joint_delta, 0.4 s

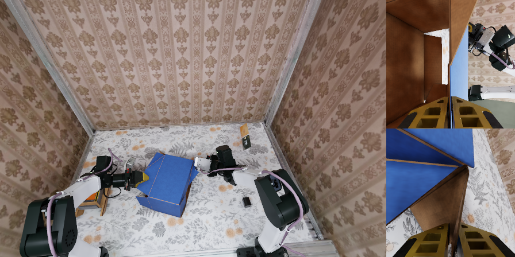R joints 19 100 48 13 -23 -60, 397 -104 96, 55 60 -58, 81 -21 55, 7. L joints 2 92 49 -24 71 -15, 303 158 153, 15 -94 -30, -10 -32 94, 3. Camera -89 -35 896, 67 -4 -74, -7 -100 -1

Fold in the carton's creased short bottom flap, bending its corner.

R531560375893565597497 L500500503499494496497
